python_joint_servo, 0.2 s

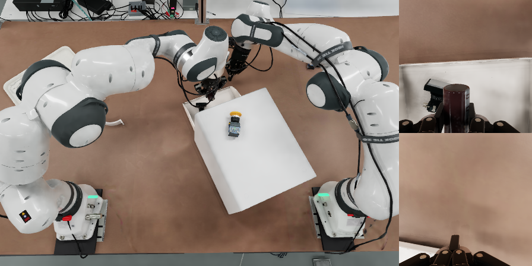R joints 28 55 -3 -69 28 108 -5, 572 -125 35, -38 27 -88, 24 -89 -38, 0. L joints -52 36 -1 -90 2 125 -72, 435 -18 123, 0 1 -100, 32 -95 -1, 31. Camera -95 27 1024, 36 0 -93, -1 -100 -1
right.servo_j([0.492, 0.959, -0.049, -1.208, 0.492, 1.888, -0.081])
right.gripper.move(0.000)
left.servo_j([-0.910, 0.627, -0.011, -1.562, 0.031, 2.175, -1.249])
left.gripper.move(0.031)

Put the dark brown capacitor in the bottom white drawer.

right.servo_j([0.481, 0.980, -0.057, -1.181, 0.471, 1.882, -0.111])
left.servo_j([-0.938, 0.694, -0.013, -1.461, 0.025, 2.148, -1.309])
left.gripper.move(0.000)
